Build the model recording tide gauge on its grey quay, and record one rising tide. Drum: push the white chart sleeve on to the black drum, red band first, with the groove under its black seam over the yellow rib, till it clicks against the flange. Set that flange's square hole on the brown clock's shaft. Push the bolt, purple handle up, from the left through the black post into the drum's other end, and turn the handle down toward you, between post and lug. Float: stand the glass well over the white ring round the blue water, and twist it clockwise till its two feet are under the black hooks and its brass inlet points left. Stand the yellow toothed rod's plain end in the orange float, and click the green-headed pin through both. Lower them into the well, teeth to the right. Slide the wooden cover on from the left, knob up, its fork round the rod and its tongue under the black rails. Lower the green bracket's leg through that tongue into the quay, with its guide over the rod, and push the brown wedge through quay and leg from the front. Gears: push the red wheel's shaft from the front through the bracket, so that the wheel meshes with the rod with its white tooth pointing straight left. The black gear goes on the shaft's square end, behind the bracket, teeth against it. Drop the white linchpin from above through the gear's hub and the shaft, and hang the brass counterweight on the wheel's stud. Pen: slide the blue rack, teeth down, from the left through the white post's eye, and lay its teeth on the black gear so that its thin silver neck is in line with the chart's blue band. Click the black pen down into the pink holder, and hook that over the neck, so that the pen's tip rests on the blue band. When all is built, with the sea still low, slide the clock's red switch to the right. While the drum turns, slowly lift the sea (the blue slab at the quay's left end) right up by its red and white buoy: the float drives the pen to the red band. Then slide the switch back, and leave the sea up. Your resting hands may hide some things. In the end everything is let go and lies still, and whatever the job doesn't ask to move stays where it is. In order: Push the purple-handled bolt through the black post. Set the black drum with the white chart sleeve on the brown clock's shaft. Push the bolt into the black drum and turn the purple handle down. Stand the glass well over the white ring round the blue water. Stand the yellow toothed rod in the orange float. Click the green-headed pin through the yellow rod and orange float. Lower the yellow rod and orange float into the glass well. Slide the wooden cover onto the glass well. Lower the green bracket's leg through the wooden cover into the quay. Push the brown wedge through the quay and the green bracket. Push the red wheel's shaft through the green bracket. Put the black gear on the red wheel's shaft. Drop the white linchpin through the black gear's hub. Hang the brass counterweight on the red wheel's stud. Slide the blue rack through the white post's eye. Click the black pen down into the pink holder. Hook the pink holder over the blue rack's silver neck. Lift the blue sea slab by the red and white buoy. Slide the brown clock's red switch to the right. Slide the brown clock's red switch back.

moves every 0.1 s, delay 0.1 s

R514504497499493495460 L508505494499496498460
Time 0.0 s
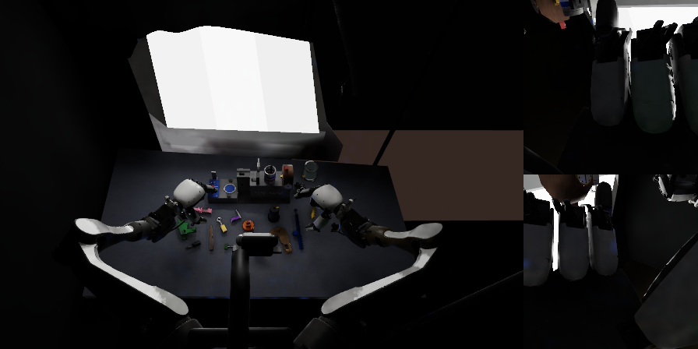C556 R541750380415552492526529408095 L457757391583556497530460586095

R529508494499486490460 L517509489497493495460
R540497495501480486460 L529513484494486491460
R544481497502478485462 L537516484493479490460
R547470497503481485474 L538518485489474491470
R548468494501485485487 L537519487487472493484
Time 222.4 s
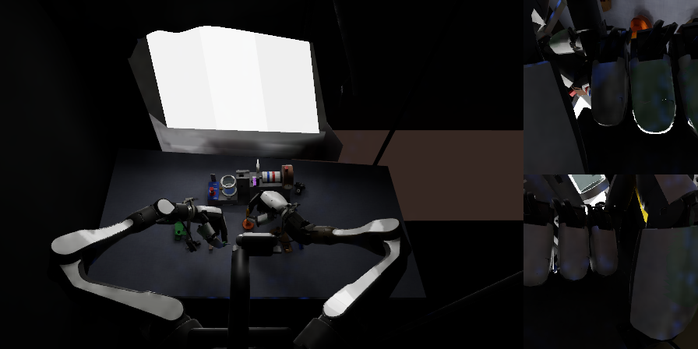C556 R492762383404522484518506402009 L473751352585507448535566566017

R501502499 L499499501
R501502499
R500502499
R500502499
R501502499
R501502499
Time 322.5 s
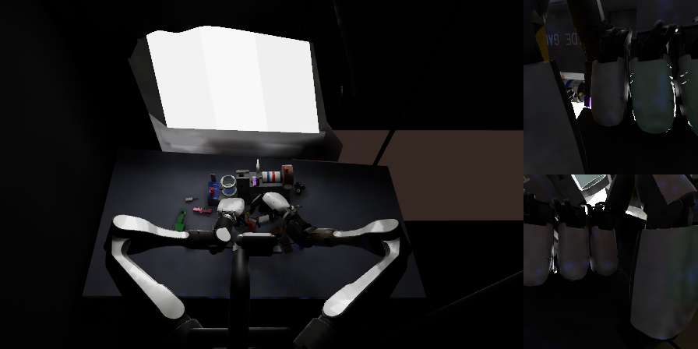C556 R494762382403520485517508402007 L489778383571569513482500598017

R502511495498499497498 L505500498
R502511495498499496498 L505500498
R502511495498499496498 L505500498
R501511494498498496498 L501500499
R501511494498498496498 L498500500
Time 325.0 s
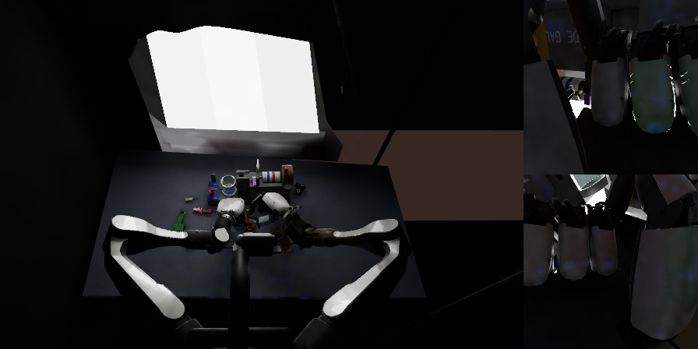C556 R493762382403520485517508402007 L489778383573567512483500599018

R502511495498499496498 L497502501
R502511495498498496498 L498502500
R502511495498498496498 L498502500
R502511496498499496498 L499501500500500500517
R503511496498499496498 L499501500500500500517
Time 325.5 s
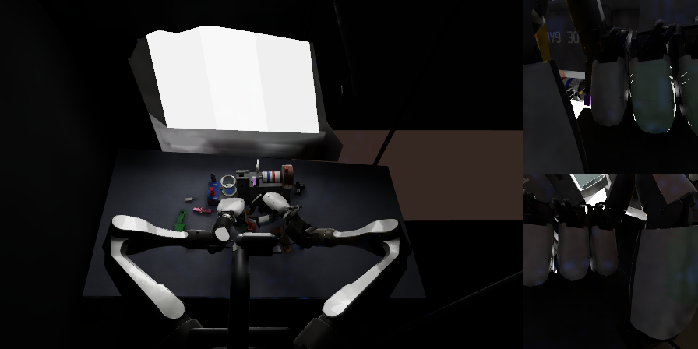C556 R493762382403520485517508402007 L489778383573567512483501599018

R502511495498498496498 L499501500500500501511
R502511495498498496498 L499500501500500500508
R503511496498499496498 L500499501500500500506
R503511496498499496498 L499499501501500500505
R502511495498499496498
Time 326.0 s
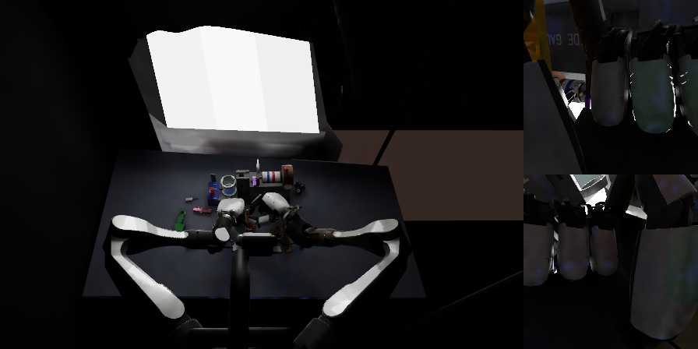C556 R493762382403520485517508402007 L489779383573568511484501599025

R502511495498499496498
R502511495498498496498
R502511495498498496498
R503511496498499496498
R503511496498499496498
R502511495498498496498
R502511495498498496498
R503511496498499496498
R503511496498499496498
R502511496498499496498 L497499500
R502511495498498496498 L493498500
R502511495498498496498 L489498499
R503511496498499496498 L487498500
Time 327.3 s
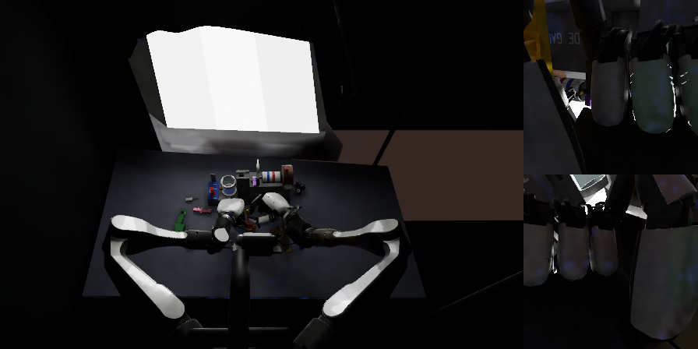C556 R493762382403520485517508402007 L488778383573567511484501599025

R503511496498499496498 L487499501
R503511496498499496498 L489499501
R502511495498498496498 L491500501
R502511495498498496498 L491501501
R503511496498499496498 L491501502
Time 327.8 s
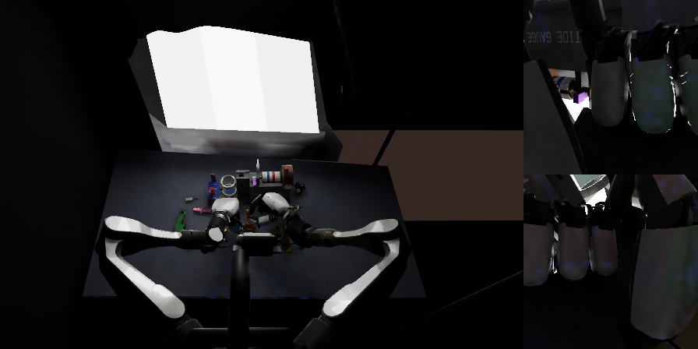C556 R493762382403520485517508402007 L484778383573567512484501599026

R503511496498499496498 L492501502
R503511496498499496498 L495500501
R502511495498498496498 L497500501
R502511495498498496498
R503511496498499496498
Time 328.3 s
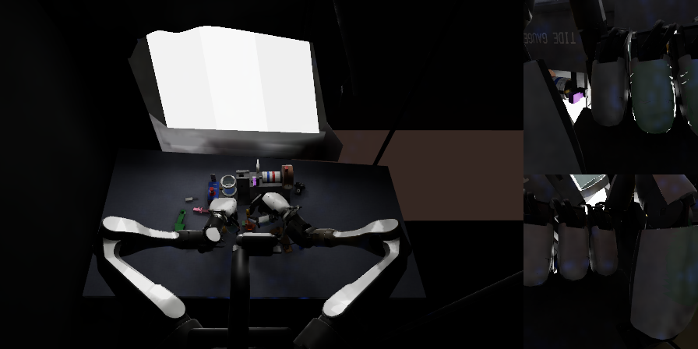C556 R493762382403520485517508402007 L482778383573567511484501599026

R503511496498499496498
R502511496498499496498
R502511495498498496498
R503511495498498496498
R503511496498499496498 L503500501500500500472
R503511496498499496498 L505500502500500500472
R502511496498499496498 L505500502500500500484
R502511495498498496498 L504500502
R502511495498498496498 L506500500
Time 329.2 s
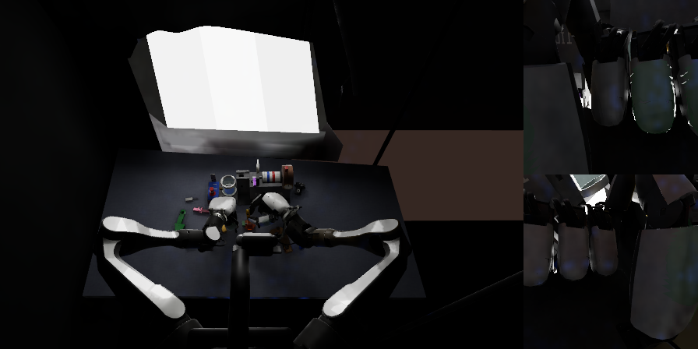C556 R493762382403520485517508402007 L481778385573568512483500599000

R503511496498499496498 L507500500
R503511496498499496498 L506500500
R503511496498499496498 L504500500
R502511495498498496498 L502499500
R502511495498498496498
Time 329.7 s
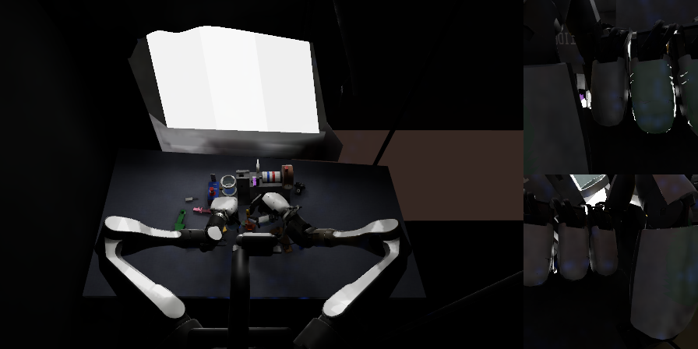C556 R493762382403520485517508402007 L483778385573568512483501599000

R503511496498499496498
R503511496498499496498
R502511495498499496498
R502511495498499496498
R502511495498498496498 L503500500
R503511495498498496498 L504500500
R503511496498499496498 L505500500
R503511496498499496498 L505500501
R503511496498499496498 L504500501
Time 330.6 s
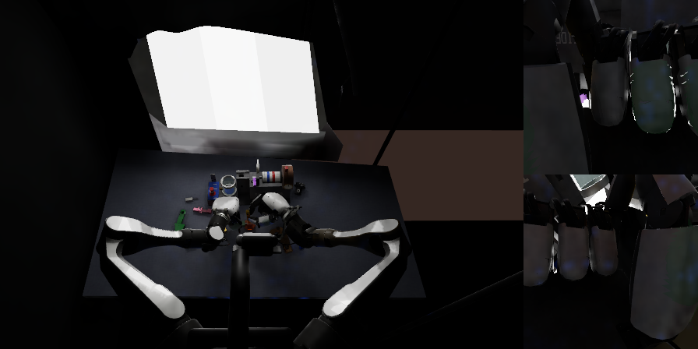C556 R493762382403520485517508402007 L484778385573568512484501599000

R502511495498498496498 L504500501
R502511495498498496498 L505500500
R503511496498499496498 L506500499
R503511496498499496498 L507500498
R503511496498499496498 L508500498
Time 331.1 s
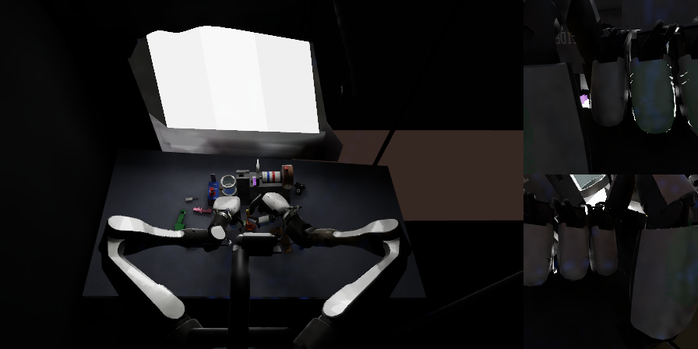C556 R493762382403520485517508402007 L485778385572569513483500598000

R503511496498498496498 L508500497
R502511495498498496498 L509500497
R503511496498499496498 L511501496
R503511496498499496498 L512501496
R502511495498499496498 L511501495499502498500
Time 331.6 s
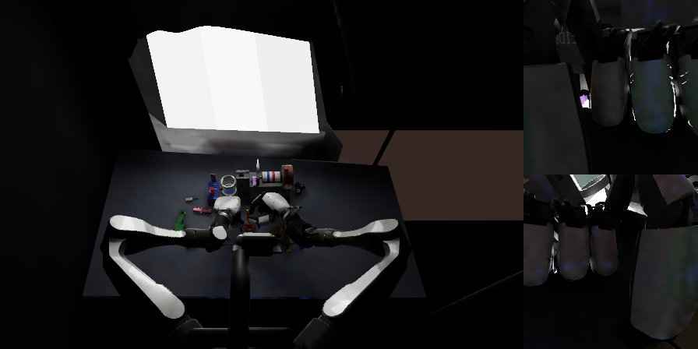C556 R493762382403520485517508402007 L485778386571569515481499598000

R502511495498498496498 L500500500500500500500
R502511495498498496498
R503511496498499496498
R502511496498499496498 L502500499
R502511495498499496498 L498500498499502498500
R502511495498498496498 L494500496497503497500
R502511495498498496498 L494500498498502498500
R502511495498499496498 L493502498
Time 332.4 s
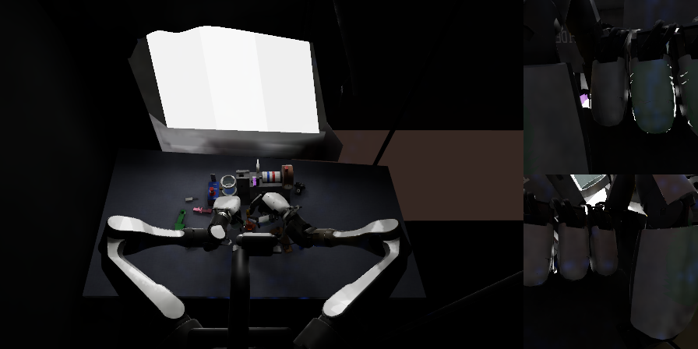C556 R493762382403520485517508402007 L485778385573567512483501599000

R503511496498499496498 L493503497
R502511495498498496498 L497505496
R502511495498498496498 L500506496
R503511496498499497498 L501504498
R503511496498499497498 L501502500
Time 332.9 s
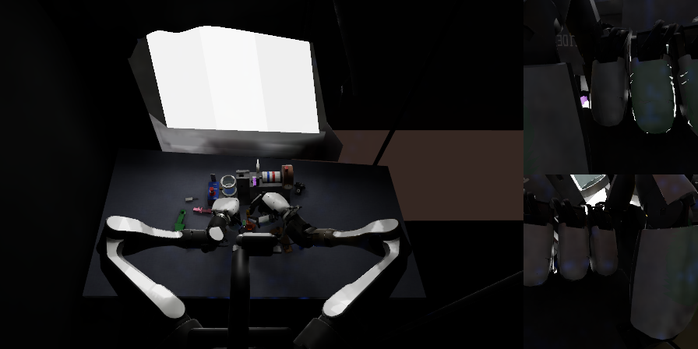C556 R493762382403520485517508402007 L484779384573567511484501599000

R503511496498499496498 L503500500
R502511495498499496498 L502499501
R502511495498499496498
R502511495498498496498
R502511495498498496498
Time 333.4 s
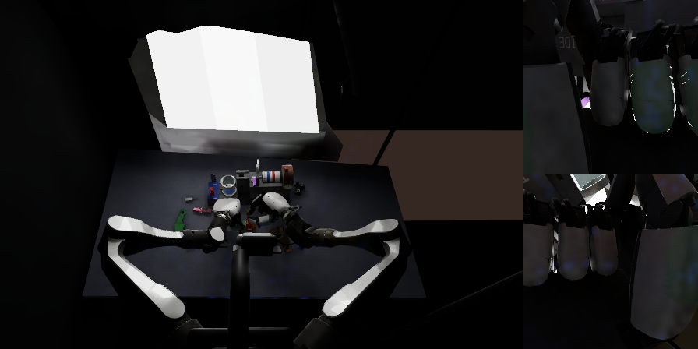C556 R493762382403520485517508402007 L485780384573568511484501599000

R502511496498499496498
R503511496498499496498
R502511495498498496498
R502511495498498496498
R503511496498499496498
R502511496498499496498 L501500500
R502511495498499496498 L502500500
R502511495498498496498 L503500500
R502511495498498496498 L504500499
R502511496498499496498 L505500498
R503511496498499496498 L506499498
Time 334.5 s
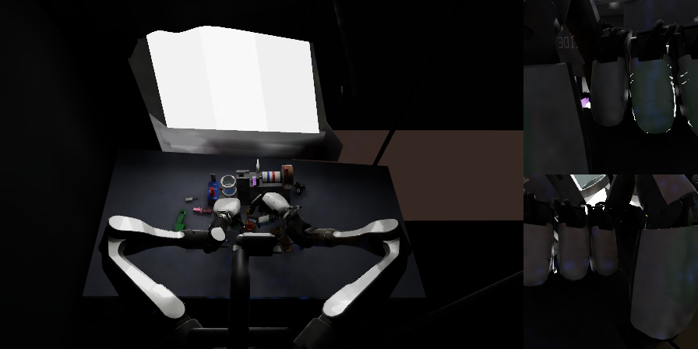C556 R493762382403520485517508402007 L485780384572568512483501598000

R502511495498498496498 L506499497
R502511495498498496498 L506499497
R503511496498499496498 L505499498
R502511496498499496498 L504499498
R502511495498499496498 L504500498
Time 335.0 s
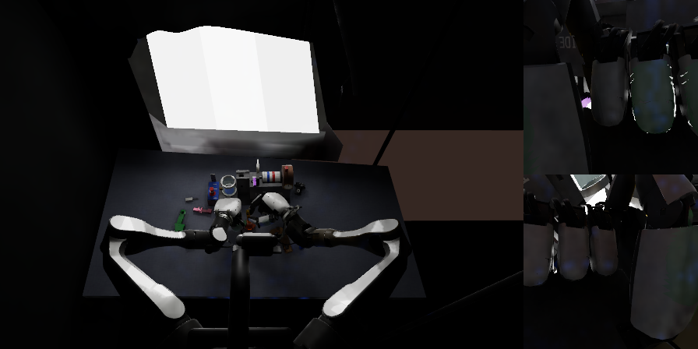C556 R493762382403520485517508402007 L486780384572568512482501598000

R502511495498498496498 L503500498
R502511495498498496498 L503500498
R502511496498499497498 L503500498
R503511496498499497498 L503500498
R503511496498499496498 L502500498
R502511495498499496498 L502500499
R502511495498498496498
R502511495498498496498
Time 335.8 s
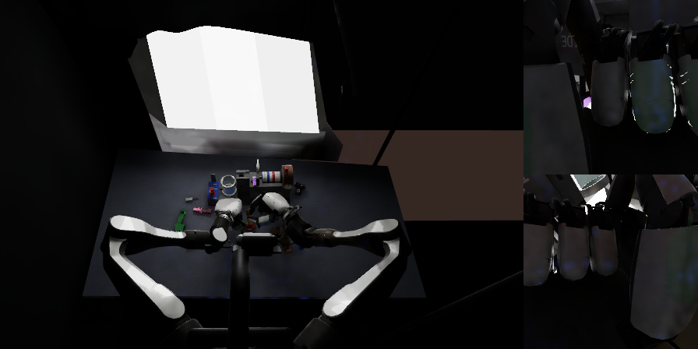C556 R493762382403520485517508402007 L486779384572568512483501599000

R503511496498499496498
R502511496498499496498 L501500499
R502511495498499496498 L503500499
R502511495498498496498 L504500499
R502511495498498496498 L505499498
R502511496498499496498 L505499498
R502511496498499496498 L505499498
R502511495498498496498 L505499498
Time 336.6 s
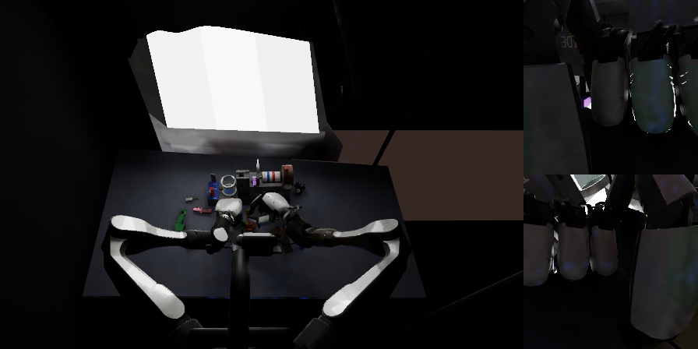C556 R493762382403520485517508402007 L486779384572569513482501598000

R502511495498498496498 L505499498
R502511495498499496498 L504499498
R502511496498499496498 L504500499
R502511495498498496498 L504500499
R502511495498498496498 L504500499
R502511496498499496498 L497499500
R502511496498499496498 L491499501
R502506497498499496498 L485496501500501500514
R501502498498498496498 L480493502500500501509
R501502498498498497498 L479495504501499502507
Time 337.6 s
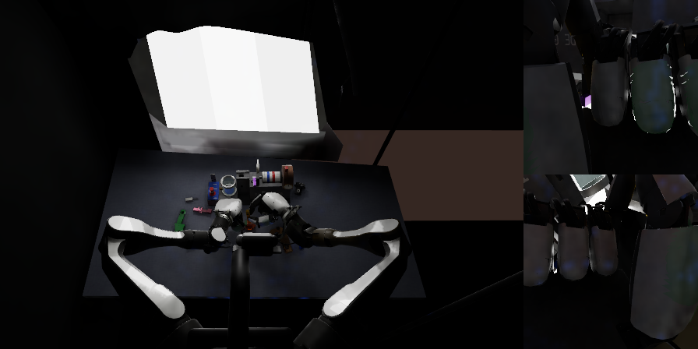C556 R493762382403521485517508402007 L487778382574566509485503599001

R502501500 L477494507502497503516
R502501500 L476493508502496504516
R502500500 L477492508501496504512
R502500501 L479492508501496503508
R501499501 L480493508502496503506
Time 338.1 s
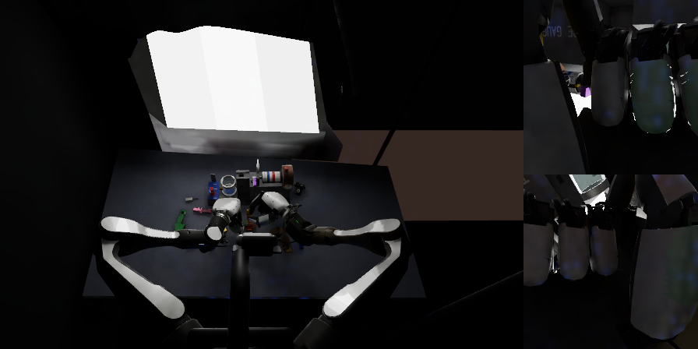C556 R494762382404523483518506402007 L486775381575565507487503599011

R501499501 L480494507502496503505
R501498501 L480494507501497503505
R501498501 L480496507501497504505
R501498501 L481498508502496504500
R501498501 L483500507501496503500
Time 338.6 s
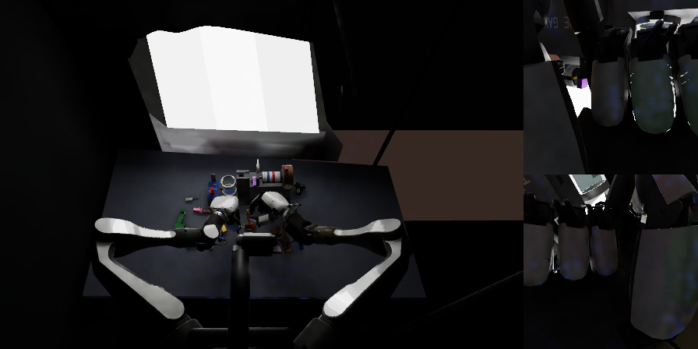C556 R494762382404524483519505402007 L484772381575565507488503599013

R501498502 L485501506501496503500
R501499502 L484501507501496504500
R501499502 L485501507501497504500
R501499502 L488501506501497502500
R500499501 L492501504
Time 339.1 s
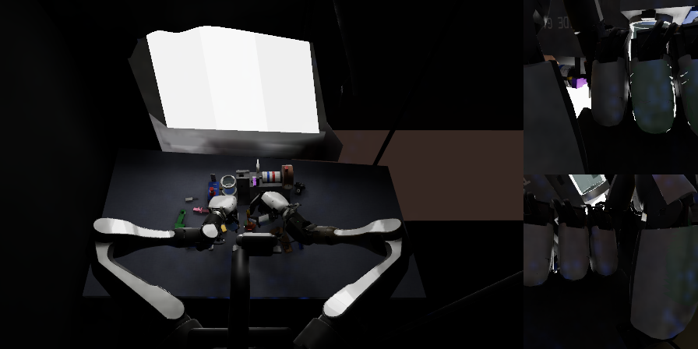C556 R494762382404524483519505402007 L482772382574567509486503599013

L495501502
L498501501
hold
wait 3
R500498501501501500514
R500498501501501500505
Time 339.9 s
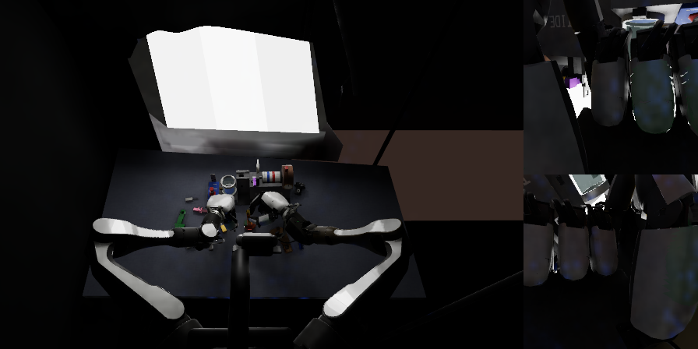C556 R494762382404524483519505402007 L480772383573567511484502599013

R500498501500500500518
R500498501500500500518
R499497501500500501512
R499496502501501501508
R499497502501501501506
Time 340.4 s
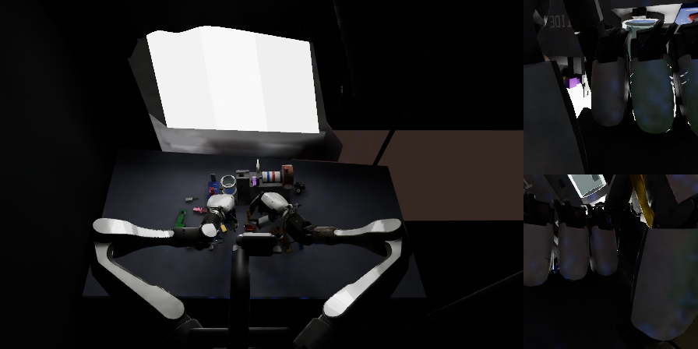C556 R494763381405525482519504402016 L480772383573567511484502599013

R499497501500500501506
R499498501500500501505
R500498501500500501505
hold
hold
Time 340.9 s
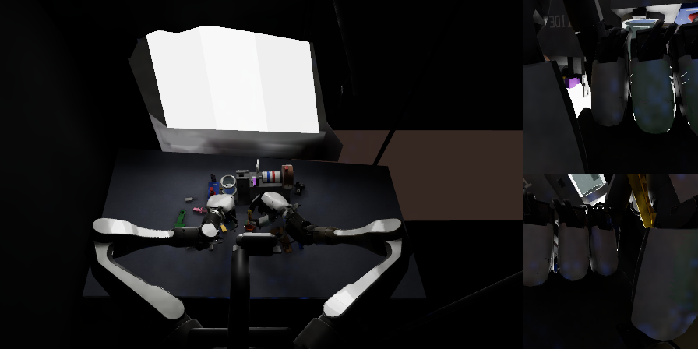C556 R494763381405525483519504402017 L480772383573567511484502599013

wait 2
R515497502 L495487499
R530494504 L489474499
R547490508 L491472508502513502507
R556488510501502497500 L495478516504526504507
R559485512502502496500 L504484516504534504506
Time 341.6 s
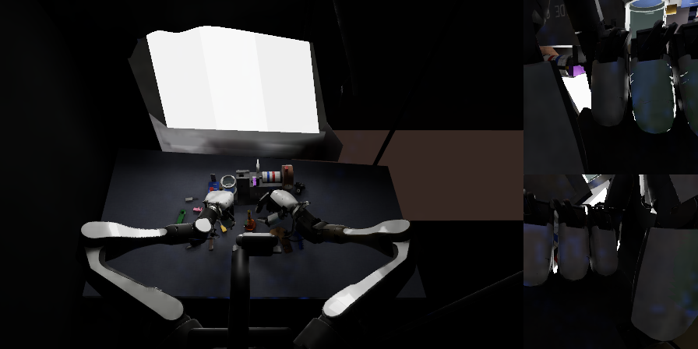C556 R504759382404522481520504402018 L479766383572570501498501600015

R559484512502501497500 L511487514504537504505
R566491500508492489509 L516486511505537504500
R574499490514484480509 L517485509506537505500
R578488486517479476507 L518484505506538505500
R577472486517477477506 L520483503505538504500
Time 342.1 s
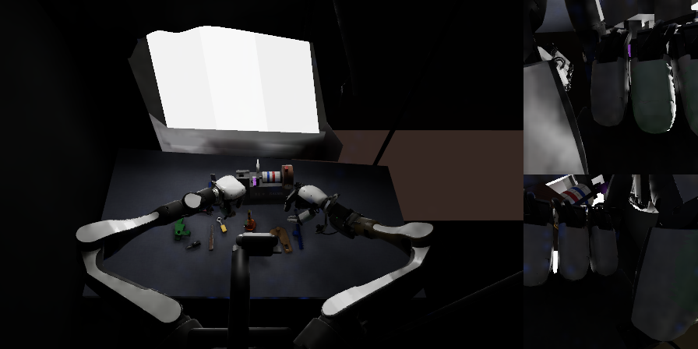C556 R531754379413537469537509407021 L483760388552578467558496581016

R575466485514478478505 L520481501504537504500
R574467484511481478500 L520481501506538505500
R563478485507485480500 L521479500506538505500
R552485486504488484500 L522478499506538506500
R529493493502494491500 L519485496505529504500
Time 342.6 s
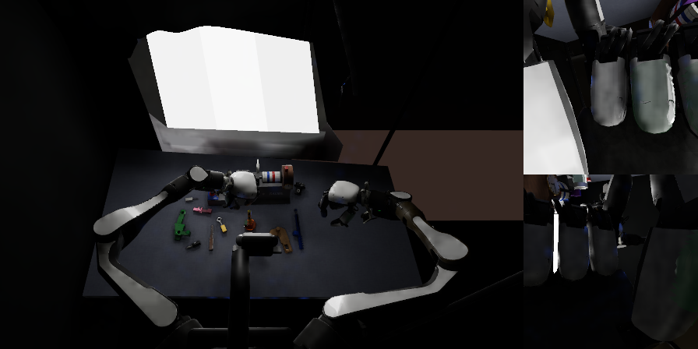C556 R562742369445567450569502428022 L489752388516586452596499529016

R511497499502498497500 L518493493503521502500
R501499501 L511498494501511501500
L505500498500504501500
L502499500
hold
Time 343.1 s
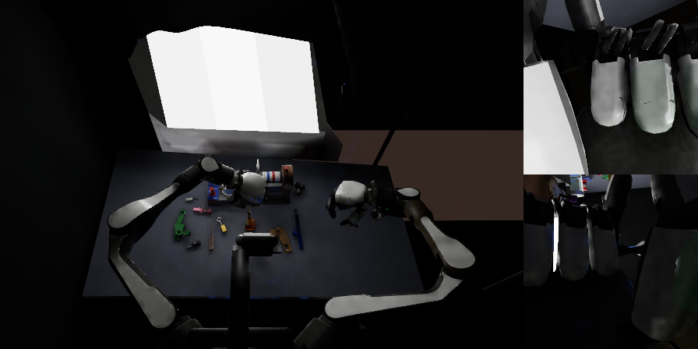C556 R567741368451571449572500430022 L494750386501588453600502505016

hold
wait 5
L499506497
L499511495499499500500
L498512494
L499511494
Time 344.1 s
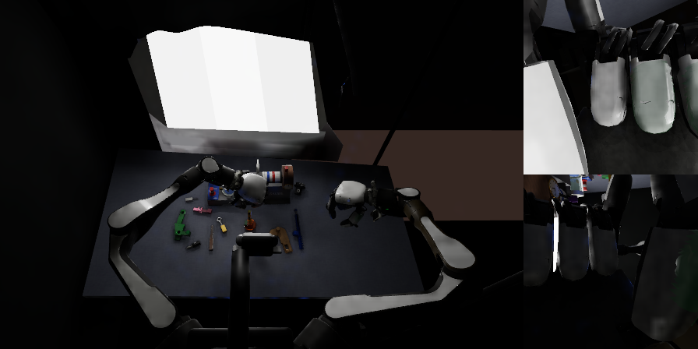C556 R567741368451571449572500430022 L494751386501588453600501505016

L500509494
L500508495
L499508495500499500496
L499508495
L499506496
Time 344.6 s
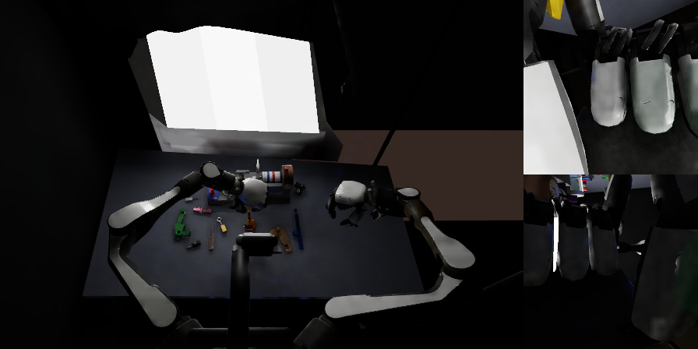C556 R567741368451571449572500430022 L494755384501588453600501505016

L499503497499500500493
L500501499500500500494
hold
hold
hold
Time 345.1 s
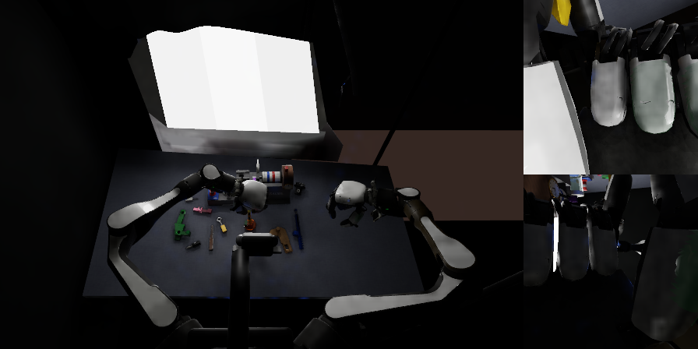C556 R567741368451571449572500430022 L494756383501588453600501506013

hold
L499501499500500500489
L499501499500500500489
L500501499499500500494
L500500500499500500494
L500500500500500500494
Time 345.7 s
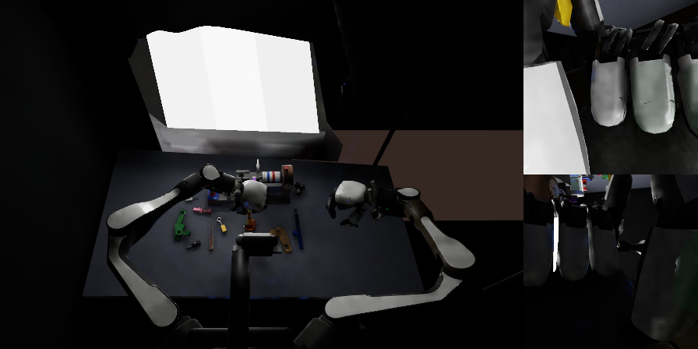C556 R567741368451571449572500430022 L494756383502588453600501506011

hold
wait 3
L499486500501499499494
L498471500501498497494
L497455499507490488494
L497446498512482479494
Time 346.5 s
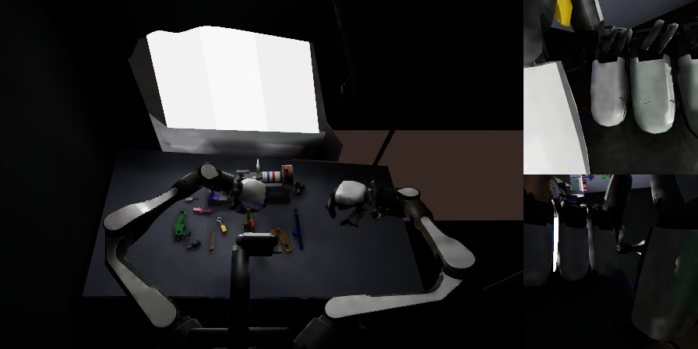C556 R567741368451571449572500430022 L494750382505589454600499508010

L494437500513473474494
L491432504512467473494
L487434516509462476494
L484441522505460479494
L479458533500459485494
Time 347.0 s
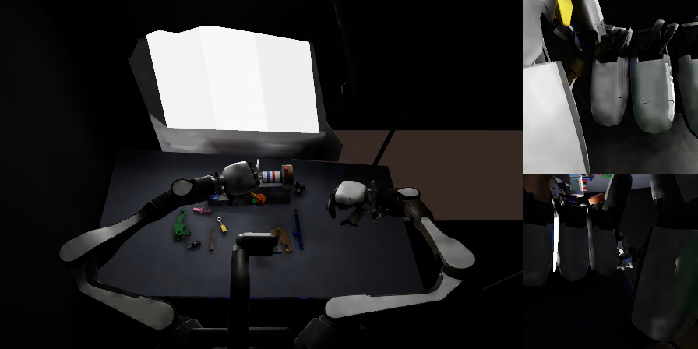C556 R567741368451571449572500430022 L494721386556582486576457549010

L476471538494459489494
L470492542486460496494
L469506544479462499494
L477515540477468504494
L483517538476472507494
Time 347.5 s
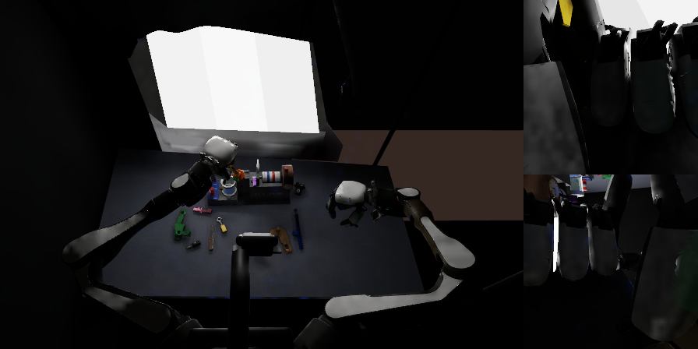C556 R567741368451571449572500430022 L477717406561578514521468592010

L494514529479478505494
L501510522482483504494
L505510514488490504494
L507511509492494502494
L506507504496497501494
